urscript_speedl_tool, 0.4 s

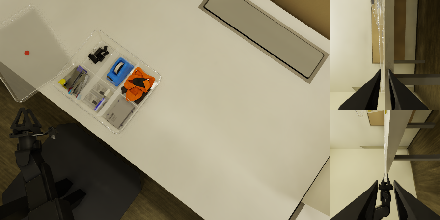R -500 828 96, -16 0 99, 0 100 0, 35. L -655 832 278, 85 2 53, -1 100 -1, 18. Camera 832, 0 99 12, 100 0 0

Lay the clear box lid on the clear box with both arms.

speedl(in_tool([0.000, 0.000, 0.000, 0.00, 0.00, 0.00]), a=5) # right
rq_move(165) # right
speedl(in_tool([-0.004, 0.000, 0.000, 0.00, 0.00, 0.00]), a=5) # left
rq_move(211) # left
